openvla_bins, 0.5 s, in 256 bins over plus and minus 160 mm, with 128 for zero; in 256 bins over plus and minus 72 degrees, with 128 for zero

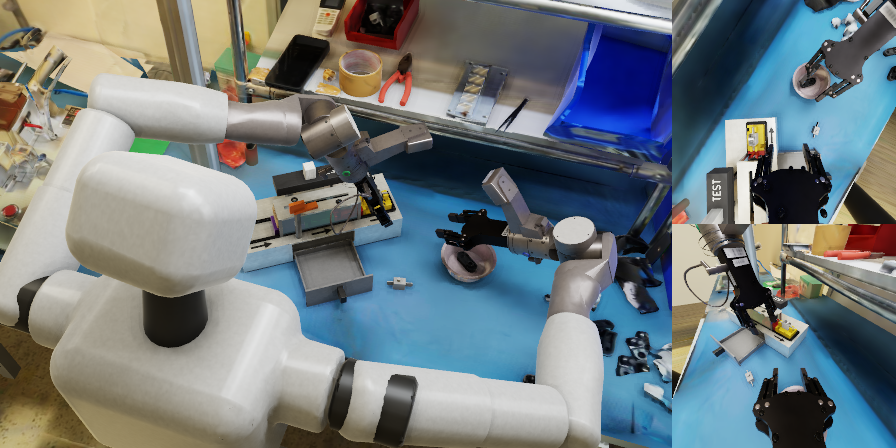R 218 3 1263, -72 -12 68, 58 -64 50, 40. L 89 -28 1259, 39 49 78, 26 76 -60, 53. Camera 1108, 0 -63 -78

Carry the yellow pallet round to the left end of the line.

128 128 128 128 128 128 146 123 95 169 128 128 128 194
